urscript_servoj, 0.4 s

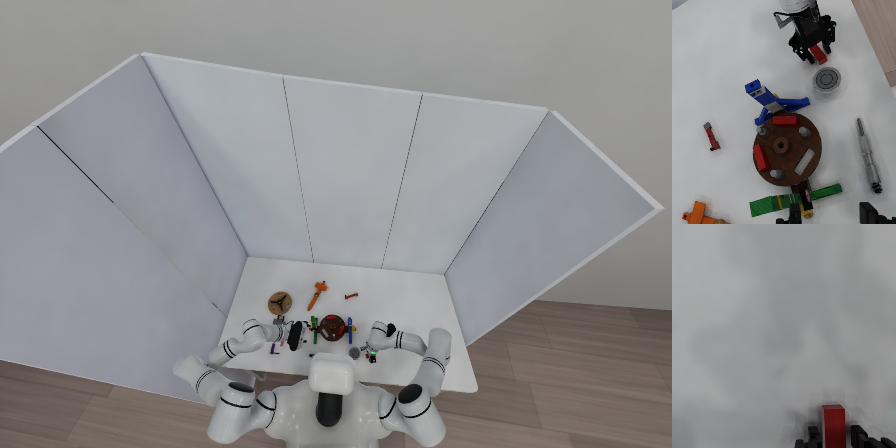R joints 42 90 -148 -96 -126 -72 -31, 236 -169 20, 0 1 -100, -98 -18 0, 33. L joints -22 -82 112 125 121 77 -131, 284 118 182, 25 -41 -88, -90 23 -36, 57. Camera -51 -41 1334, 63 2 -77, 2 -100 -2
servoj([0.7333, 1.5694, -2.5830, -1.6696, -2.2049, -1.2636, -0.5489]) # right
rq_move(119) # right
servoj([-0.3863, -1.4309, 1.9483, 2.1878, 2.1058, 1.3360, -2.2949]) # left
rq_move(21) # left

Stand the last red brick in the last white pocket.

servoj([0.7185, 1.5766, -2.5918, -1.6566, -2.2232, -1.2420, -0.5546]) # right
rq_move(174) # right
rq_move(19) # left
